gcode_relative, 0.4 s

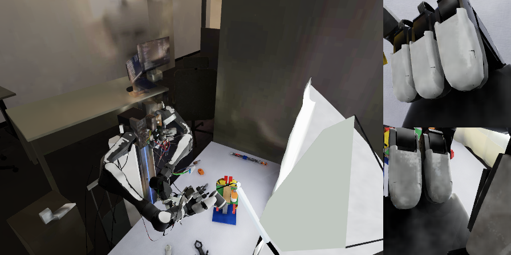R 522 -212 349, 91 36 20, 23 -84 48, 41, tips 33 108 76, 35 40 81, 22 77 10, 38 76 -3, 52 74 -17. L 383 -140 143, 35 91 -23, 12 -29 -95, 15, tips 33 -89 73, 34 -47 74, 21 -71 12, 35 -70 -1, 51 -70 -13. Camera 782 -809 1092, -45 72 -53, 85 53 0

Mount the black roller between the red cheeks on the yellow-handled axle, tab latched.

T1 G91 G1 X6.7 Y46.2 Z-30.9 A-12.7 B-5.8 C8.8 S0.0
T2 G91 G1 X0.0 Y0.0 Z0.0 A0.0 B0.0 C0.0 S0.0
